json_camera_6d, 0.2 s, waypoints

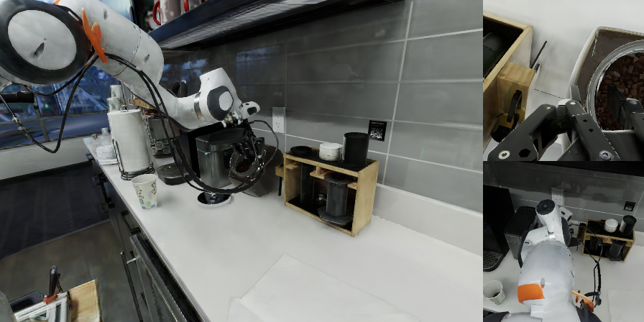R 52 -2 861, 42 77 48, -78 4 62, 34. Camera 445, -6 -94 -34
{"arm": {"position": [0.052, -0.002, 0.861], "rotation": [-0.458, 0.634, -0.622, -0.783, 0.044, 0.621], "gripper": 0.034}}

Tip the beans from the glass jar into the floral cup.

{"arm": {"position": [0.054, -0.004, 0.857], "rotation": [-0.468, 0.638, -0.612, -0.777, 0.033, 0.629], "gripper": 0.034}}
